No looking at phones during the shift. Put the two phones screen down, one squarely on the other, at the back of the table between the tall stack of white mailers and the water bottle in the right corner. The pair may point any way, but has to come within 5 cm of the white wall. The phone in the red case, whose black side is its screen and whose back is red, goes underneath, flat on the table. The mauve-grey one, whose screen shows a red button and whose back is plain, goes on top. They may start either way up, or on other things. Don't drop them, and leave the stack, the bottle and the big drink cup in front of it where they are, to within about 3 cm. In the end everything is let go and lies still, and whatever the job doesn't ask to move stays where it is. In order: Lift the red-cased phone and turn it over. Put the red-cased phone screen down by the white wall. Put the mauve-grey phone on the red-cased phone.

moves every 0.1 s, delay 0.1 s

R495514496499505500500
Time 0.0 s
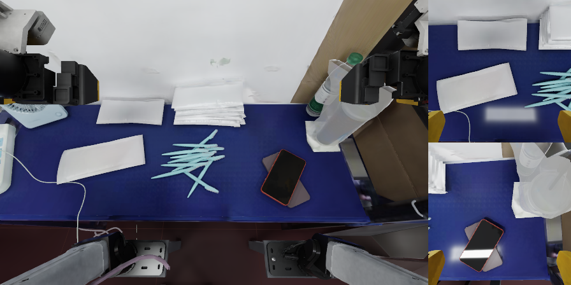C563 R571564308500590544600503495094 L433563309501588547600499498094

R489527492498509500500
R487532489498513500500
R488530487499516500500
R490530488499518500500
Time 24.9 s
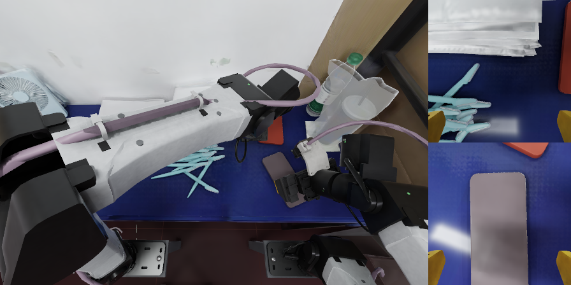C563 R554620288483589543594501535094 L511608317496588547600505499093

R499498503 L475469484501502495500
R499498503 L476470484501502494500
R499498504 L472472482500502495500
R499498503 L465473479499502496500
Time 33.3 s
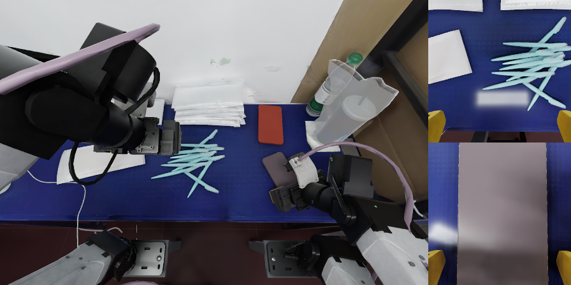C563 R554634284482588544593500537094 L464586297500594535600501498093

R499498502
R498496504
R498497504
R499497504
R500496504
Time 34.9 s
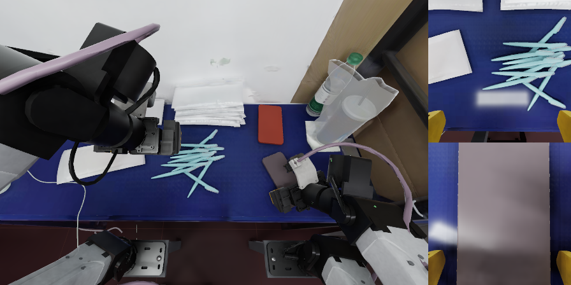C563 R554634284482589543593501538094 L464586297500594535600501498093

R501495505502500500468
R500495504501500500485
R500496504501500500488
R501495504501500500488
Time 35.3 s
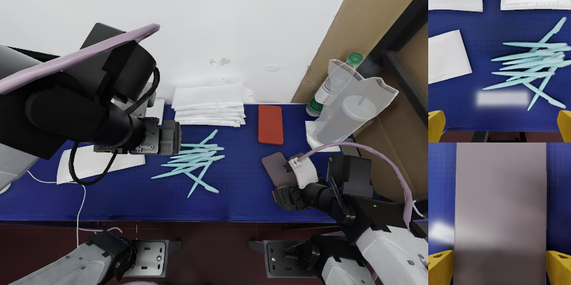C563 R554634284482589543593501538074 L464586297500594535600501498093

R501496504502500500488
R501496504
R500496504
R500484511509501498490
R501472519516502497490
R497467532516507497490
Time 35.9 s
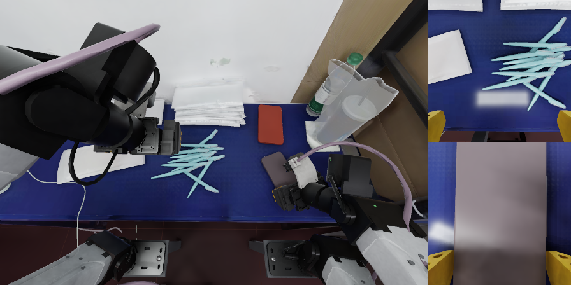C563 R554632285482587547592498538074 L464586297500594535600501498093

R494467541513511498490
R489471550506519501490
R488477555500526502490
R485480562496531503490
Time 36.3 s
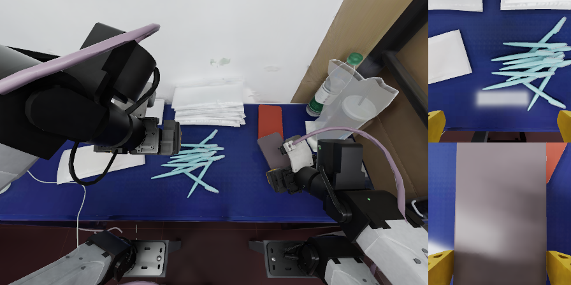C563 R547624300486583554595495532074 L464586297500594535600501498093

R484480567494535503490
R484479570496536503490
R484478569497536504490
R493483546500527502490
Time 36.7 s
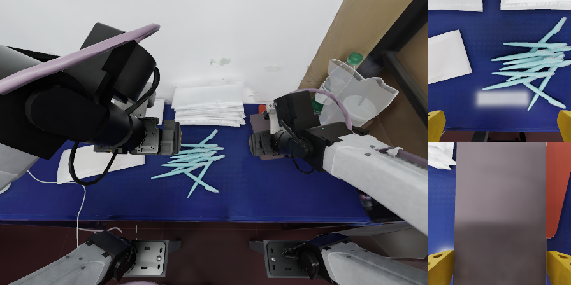C563 R539622320498590544600500504074 L464586297500594535600501498093

R501487525503518501490
R506490509504511499490
R506492507504507498490
R505491507504505498490
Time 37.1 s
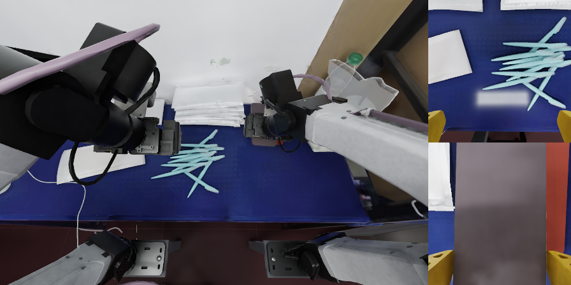C563 R538620325502590544600502491074 L464586297500594535600501498093

R505492507503503498490
R504492507503503498490
R504492507503502497490
R504491507503502497490
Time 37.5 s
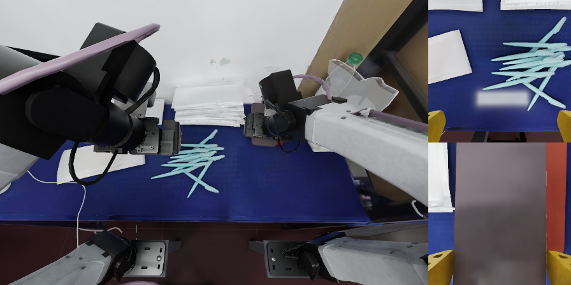C563 R538621325502590544599502490074 L464586297500594535600501498093

R504491507503502497490
R504491507504502498490
R504491507504502498490
R504492507504502498490
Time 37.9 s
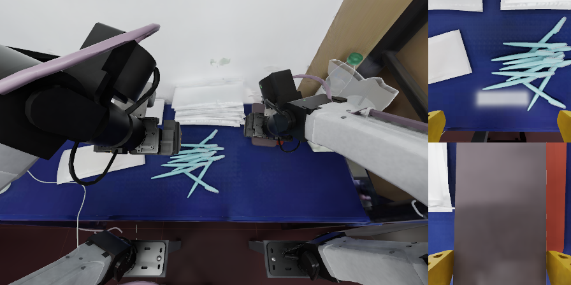C563 R538620325503590543599502490074 L464586297500594535600501498093

R513500513504503498490
R520506517504503498490
R519509514502502497490
R520513509500501497490
R516513509
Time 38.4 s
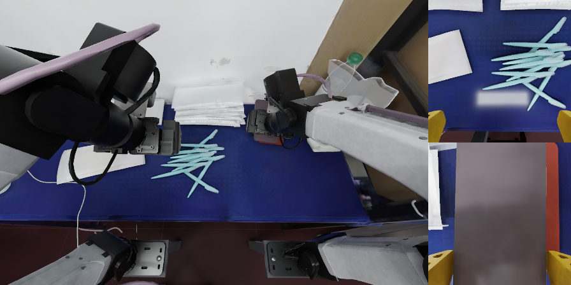C563 R542623330503589546599503487074 L464586297500594535600501498093

R516513508
R514513503499500497490
R511512502
R509511502
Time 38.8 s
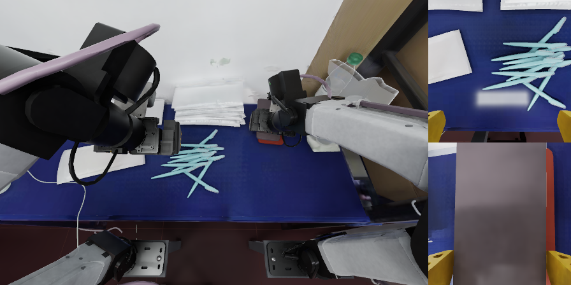C563 R544625333504588547599503487074 L464586297500594535600501498093

R510511503
R510510502
R510510503
R509508503
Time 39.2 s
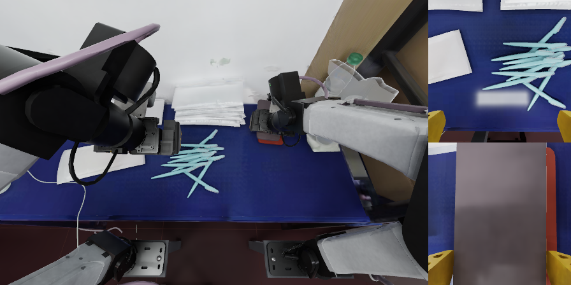C563 R545628334504589546599502487074 L464586297500594535600501498093

R508506501
R507504500
R507502500
R507502500
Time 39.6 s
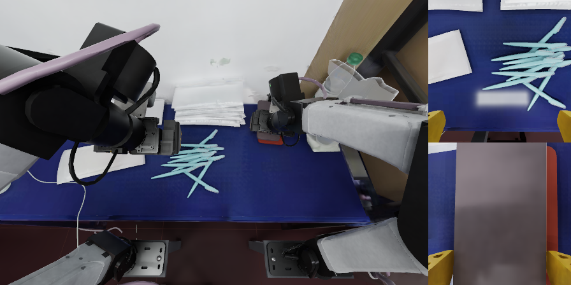C563 R545629335504589546599502487074 L464586297500594535600501498093

R507502500
R507502500
R507502500
R507502500
R507502500
R506502499
R505502499
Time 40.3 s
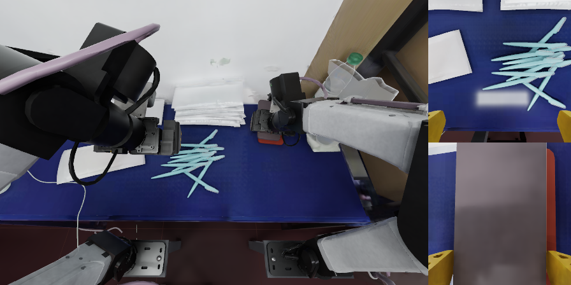C563 R546629335504588546599502487074 L464586297500594535600501498093

R505502499
R505502499
R505502499
R505502499
R504502498
R503502498
R502501498
R502501499
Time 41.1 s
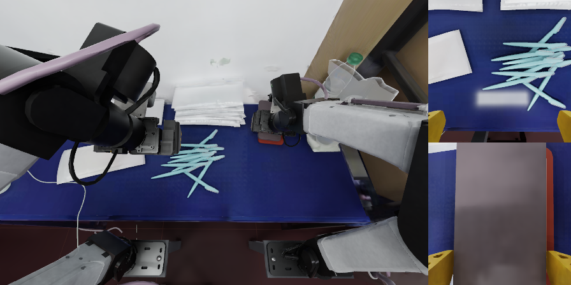C563 R547630335505589546599501487074 L464586297500594535600501498093

R502501499
R502501499
R502500499
R502500499
R502500500
R502500500
R502500500
R502500500
R502500500
R502500500
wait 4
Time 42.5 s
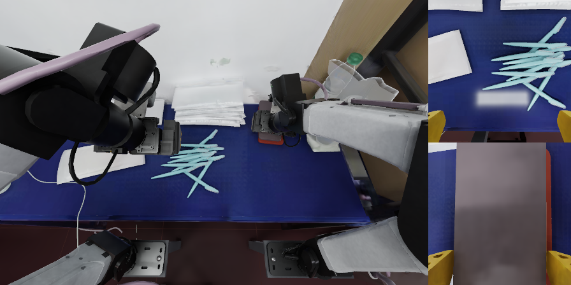C563 R547630335505588546599501487074 L464586297500594535600501498093

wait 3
R502502498
R504503496
R504502496
R501502498
R499501501
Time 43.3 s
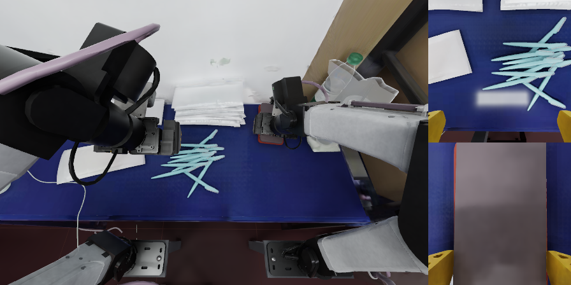C563 R549631333506589545599500487074 L464586297500594535600501498093

hold
hold
hold
hold
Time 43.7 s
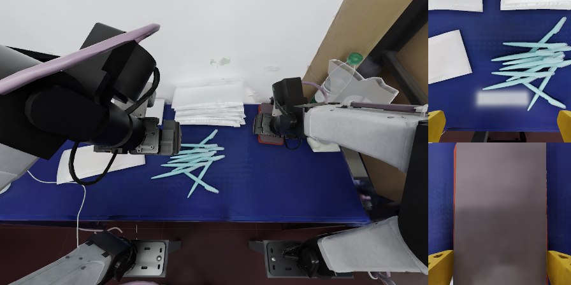C563 R549632333506589546599500487074 L464586297500594535600501498093

R499500500500500501521
R499499500500500501521
R499500499500500501514
R499500498
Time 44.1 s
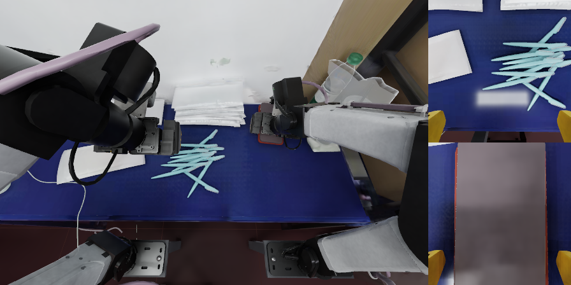C563 R549631334506588547599500487094 L464586297500594535600501498093

R499500498
R499501497
R499501498
R499501497
R498477500505499502500
R497453503512499503500
R497437494515499503500
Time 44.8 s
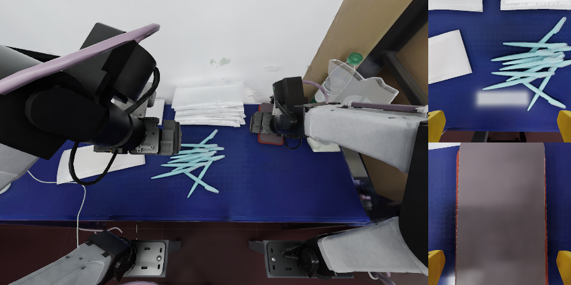C563 R548627335505586550599501487094 L464586297500594535600501498093

R496433484515499503500
R496443468510499502500
R497452458506499502500
R496459453503500501500
